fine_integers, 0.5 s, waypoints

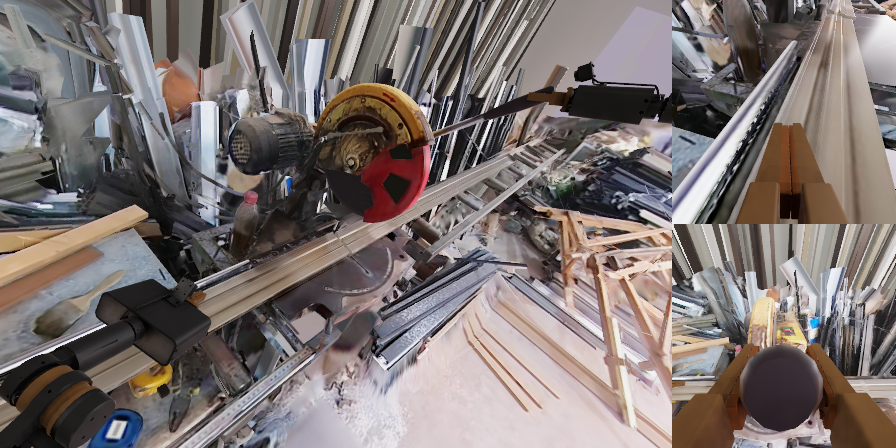R 717 -619 634, 87 36 -34, 38 -92 1, 25. L 737 -98 128, 60 -69 -42, -76 -65 -1, 0. Base. Head -30 42. Camera 339 -16 677, 64 -51 -58, -38 -86 33
71660,-61873,63359,-23627,-4848,-16598,2488,73734,-9797,12850,21113,-9696,13602,0,0,0,0,-5222,7321

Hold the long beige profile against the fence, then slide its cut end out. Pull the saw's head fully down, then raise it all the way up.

68679,-63276,60509,-22724,-4544,-17641,0,73706,-9853,12848,21126,-9704,13564,0,26,-2,34,-5205,7335
